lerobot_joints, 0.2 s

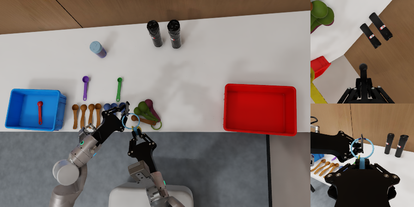R joints 14 37 -48 -118 40 15 -30, 473 -43 199, 89 39 -24, 40 -91 -1, 11. L joints -12 -3 12 -98 -138 -15 41, 553 4 185, 76 -55 -36, 64 52 56, 12. Camera 447 -216 861, 18 17 -97, 1 -99 -17
{"right_j1.pos": 14.0, "right_j2.pos": 36.9, "right_j3.pos": -48.0, "right_j4.pos": -117.8, "right_j5.pos": 39.7, "right_j6.pos": 15.1, "right_j7.pos": -30.1, "right_grip.pos": 15, "left_j1.pos": -12.2, "left_j2.pos": -2.6, "left_j3.pos": 12.2, "left_j4.pos": -97.6, "left_j5.pos": -137.6, "left_j6.pos": -15.4, "left_j7.pos": 41.5, "left_grip.pos": 17}

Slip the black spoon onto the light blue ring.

{"right_j1.pos": 14.0, "right_j2.pos": 36.9, "right_j3.pos": -48.0, "right_j4.pos": -117.8, "right_j5.pos": 39.7, "right_j6.pos": 15.1, "right_j7.pos": -30.1, "right_grip.pos": 0, "left_j1.pos": -11.7, "left_j2.pos": -2.3, "left_j3.pos": 12.1, "left_j4.pos": -98.0, "left_j5.pos": -137.7, "left_j6.pos": -15.3, "left_j7.pos": 41.8, "left_grip.pos": 0}
